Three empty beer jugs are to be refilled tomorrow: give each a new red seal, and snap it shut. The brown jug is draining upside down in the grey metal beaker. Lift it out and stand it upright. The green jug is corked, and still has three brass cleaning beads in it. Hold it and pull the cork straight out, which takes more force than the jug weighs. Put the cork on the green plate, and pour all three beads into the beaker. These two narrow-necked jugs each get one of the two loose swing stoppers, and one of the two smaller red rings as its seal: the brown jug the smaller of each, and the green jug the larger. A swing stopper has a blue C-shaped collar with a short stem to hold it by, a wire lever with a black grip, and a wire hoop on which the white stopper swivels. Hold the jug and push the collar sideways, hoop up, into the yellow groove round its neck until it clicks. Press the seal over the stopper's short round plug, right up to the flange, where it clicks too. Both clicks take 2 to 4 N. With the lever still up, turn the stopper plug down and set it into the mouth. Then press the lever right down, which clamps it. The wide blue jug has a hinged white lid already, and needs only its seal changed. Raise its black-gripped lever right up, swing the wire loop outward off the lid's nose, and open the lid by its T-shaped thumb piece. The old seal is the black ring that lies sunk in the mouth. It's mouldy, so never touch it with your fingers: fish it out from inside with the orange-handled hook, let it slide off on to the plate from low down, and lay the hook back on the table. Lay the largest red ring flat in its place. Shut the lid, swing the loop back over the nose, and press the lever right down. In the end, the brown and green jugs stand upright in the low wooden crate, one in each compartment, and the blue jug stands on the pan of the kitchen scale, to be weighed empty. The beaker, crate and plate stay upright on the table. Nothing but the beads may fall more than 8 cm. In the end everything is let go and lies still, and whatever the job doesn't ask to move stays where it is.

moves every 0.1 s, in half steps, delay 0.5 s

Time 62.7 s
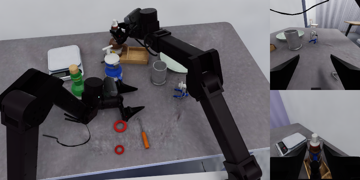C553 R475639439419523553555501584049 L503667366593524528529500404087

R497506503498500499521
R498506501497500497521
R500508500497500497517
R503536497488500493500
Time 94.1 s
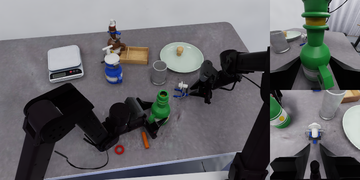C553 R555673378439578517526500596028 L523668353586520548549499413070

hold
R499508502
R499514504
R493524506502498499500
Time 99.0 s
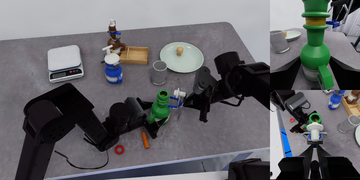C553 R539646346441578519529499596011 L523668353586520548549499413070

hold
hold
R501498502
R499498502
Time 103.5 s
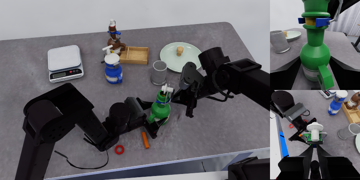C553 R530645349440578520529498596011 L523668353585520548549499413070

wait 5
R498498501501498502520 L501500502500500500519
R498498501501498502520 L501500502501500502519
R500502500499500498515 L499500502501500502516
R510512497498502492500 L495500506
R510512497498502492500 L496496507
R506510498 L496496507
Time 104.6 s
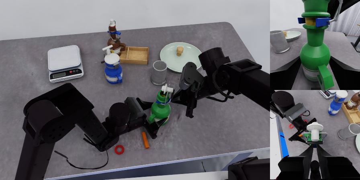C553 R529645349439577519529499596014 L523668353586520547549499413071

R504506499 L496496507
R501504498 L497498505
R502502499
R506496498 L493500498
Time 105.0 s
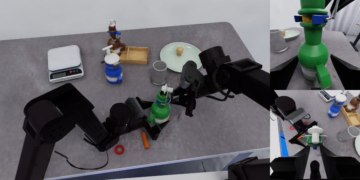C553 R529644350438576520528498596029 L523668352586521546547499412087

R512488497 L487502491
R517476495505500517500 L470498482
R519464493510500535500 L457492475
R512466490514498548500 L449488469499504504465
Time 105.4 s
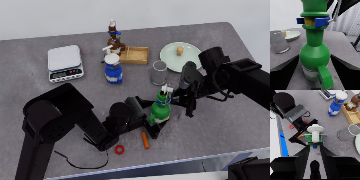C553 R529644349439577519529498596029 L523668353586521547548500413087

R506468492517496553500 L448488465499510511465
R501468496520494555500 L459496466498516523477
R498466499520494557500 L470506469497520534494
R496470499518496549500 L477510469497524538500
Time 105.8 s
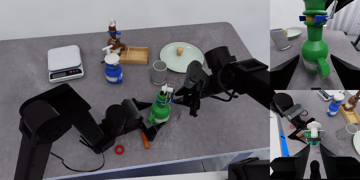C553 R533642349434571522531499595029 L517668350585522548549499413087

R496472499515498544500 L476514467495524541500
R494476502512498534500 L475516465495524541500
R496478501511498530500 L474514466495524541500
R496482501509498524500 L471514465494524543500
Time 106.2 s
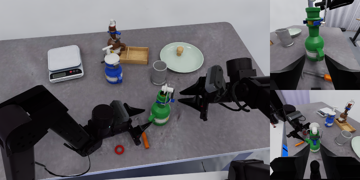C553 R534638348414543528531499595029 L509665345585532543543505410053

R496484501506498521500 L469512463494524543500
R498486501506500519500 L466514462495526547500
R498488501505500517500 L466512460495526549500
R498488501505500517500 L464510461495528549500
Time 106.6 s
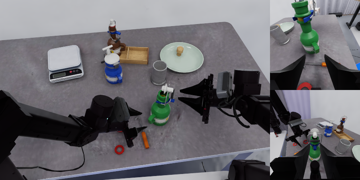C553 R534635348407520530530499595029 L504666340579553531529513405053

R498490499506500515500 L461510459494528550500
R497490497506498515500 L461512459494528550500
R497490497506498513500 L461514459494528552500
R499490496504500513500 L459520460496526551500
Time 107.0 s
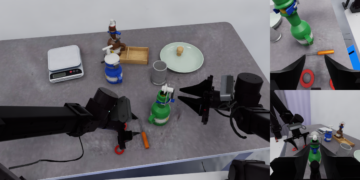C553 R533634348405508530531500595029 L499667335564574519510517402053

R499492496503500512500 L459522460495526549500
R499492496502500508500 L460526462495526547500
R499494498 L463526465494524545500
L471520471496518537500
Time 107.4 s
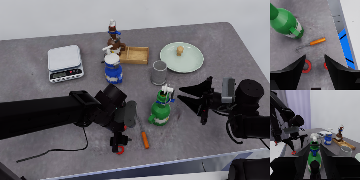C553 R533634348405499530530500595029 L492668329540591509488514402053

L477512478495514526500
L488504487496508514500
L495502491498504507500
L498500492
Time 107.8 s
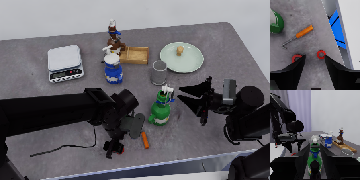C553 R532633348405494529529499596029 L486672323512599503470507405053

L498500494
L498500494
L498500492
L500500494
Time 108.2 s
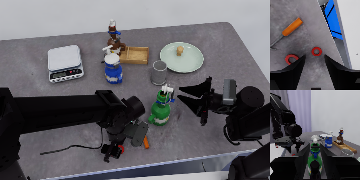C553 R532633348405493530530500595029 L483674322502600502464503407053

L501500496
hold
hold
L501504498496498495500
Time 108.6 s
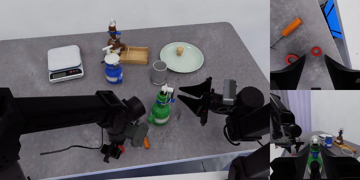C553 R532633348405493530530500595029 L483674321501600502464503407053

L501508498495498491500
L500518500494498487500
L502526501496500485500
L503524503497500488500
L506516505500500494500
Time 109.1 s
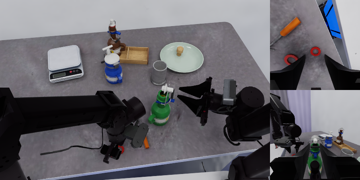C553 R532633348405493530530500595029 L483674320501600501463501407053

L504512505
L501510504
L501506502499500498494
L501504504499500498494
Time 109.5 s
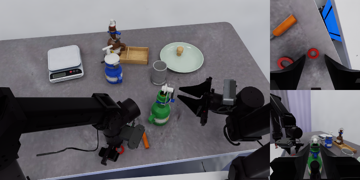C553 R532633348405493530530500595029 L482679319507600497464499407053

L501504502500500500488
L500504500500500500488
L499504498500500500488
L498504499500500500488
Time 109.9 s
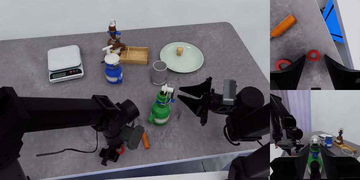C553 R532633348405493530530500595029 L483680320508600497465500406050

L498504501500500500488
L498504501500500500488
L498504501501500502494
L498504501501500502494
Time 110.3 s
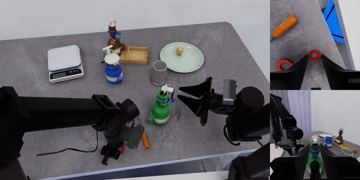C553 R532633348405493530530500595029 L483680320509600497465500406035

L498496501500500500494
L498488501500500500504
L498478501
L501468502
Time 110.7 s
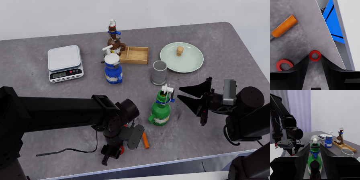C553 R532633348405493530530500595029 L483680320509600497465500406033

L501478502
L498490501
L498496501
hold
L501496502
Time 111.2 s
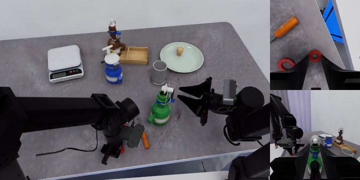C553 R532633348405493530530500595029 L483677320509600497465501406033

L501496502
hold
hold
hold
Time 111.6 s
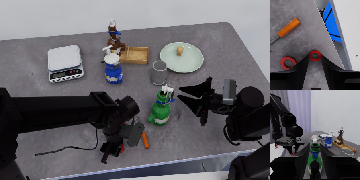C553 R532633348405493530530500595029 L483676320509600497464501407033

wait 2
R495500504 L502492499
R487500506500496500500 L502484499
R480498510 L505474503497494484500
R474496512 L508468506494486473500
R478498510 L513466511491480461500
R484498509 L518468513489478455500
R491498507502500499494 L518468513489476453500
R497496505502500499494 L521466515488476451500
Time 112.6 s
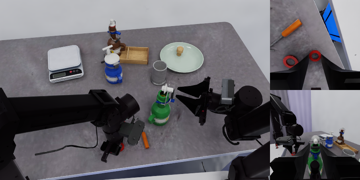C553 R530633348404493528528501596029 L483673320512599497466501406033

R501498502502500499488 L523464514488476451500
R500498500502500499488 L521464517490476451500
R500498500502500499489 L522462519489478449500
R500498500502500499491 L525460522488478449500
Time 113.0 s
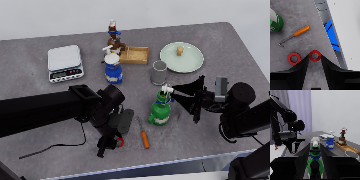C553 R527633350404494528528501596027 L484667323537593494479502402033

R500498500502500499492 L530456525487480448500
R500498500502500499493 L531452529487484448500
R500498500502500499495 L538446537487488448500
R500498500502500499504 L541444542489492447500
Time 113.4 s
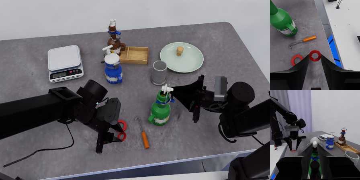C553 R527633350404494528528501596014 L487661325564577496495499400033

R500500500 L549442548489500447500
L555440555489508449500
L561436559491516453500
L563436559494522456500
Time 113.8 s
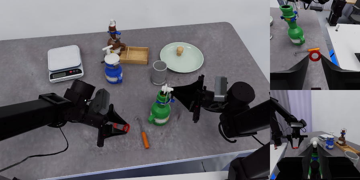C553 R527633350404494528528500596013 L492654330585552498504490401033

L554446549495520462500
L545456539495518468500
L538464531495514474500
L533468528496512478500
